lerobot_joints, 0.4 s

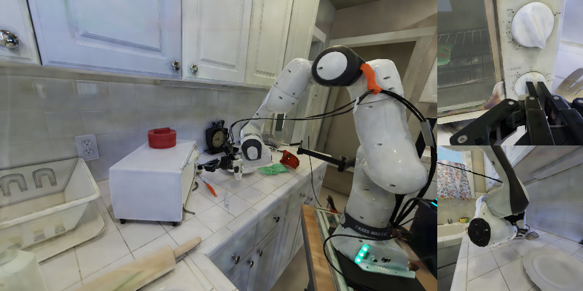R joints -6 21 -10 -132 146 129 23, 657 -109 72, 94 17 -28, 16 -98 -6, 8. Camera 326 628 448, 30 -90 -30, -94 -33 6
{"j1.pos": -6.1, "j2.pos": 20.6, "j3.pos": -10.4, "j4.pos": -132.0, "j5.pos": 145.8, "j6.pos": 128.8, "j7.pos": 23.1, "grip.pos": 9}

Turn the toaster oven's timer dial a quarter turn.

{"j1.pos": -6.8, "j2.pos": 20.7, "j3.pos": -9.3, "j4.pos": -131.6, "j5.pos": 146.1, "j6.pos": 130.0, "j7.pos": 33.4, "grip.pos": 0}
